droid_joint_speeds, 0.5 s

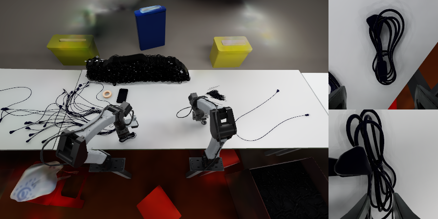R joints 12 104 64 -55 24 16, 297 -318 45, 1 -42 -91, -6 -91 42, 23. L joints -27 80 54 -68 0 37, 181 215 93, -6 2 -100, -90 -43 4, 67. Camera -158 -21 970, 50 -2 -87, -1 -100 2

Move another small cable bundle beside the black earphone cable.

[-0.01, 0.01, 0.02, -0.02, -0.01, -0.01, 0.76, 0.00, 0.01, 0.00, 0.00, 0.00, 0.00, 0.31]
